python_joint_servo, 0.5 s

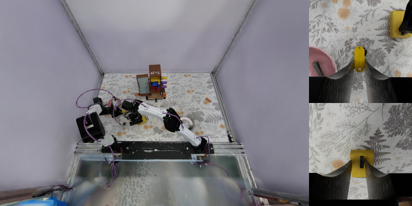R joints 65 146 135 -72 -14 -52, 199 153 37, -15 23 -96, 88 47 -2, 31. L joints 24 87 44 -42 57 80, 271 292 65, 39 -74 -55, -88 -48 2, 22. Camera -173 -1 957, 51 2 -86, 1 -100 -2
right.servo_j([1.135, 2.541, 2.364, -1.251, -0.239, -0.906])
right.gripper.move(0.031)
left.servo_j([0.411, 1.515, 0.777, -0.729, 0.993, 1.398])
left.gripper.move(0.022)

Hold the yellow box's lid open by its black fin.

right.servo_j([1.133, 2.532, 2.351, -1.213, -0.237, -0.900])
right.gripper.move(0.000)
left.servo_j([0.410, 1.511, 0.778, -0.731, 0.997, 1.398])
left.gripper.move(0.000)
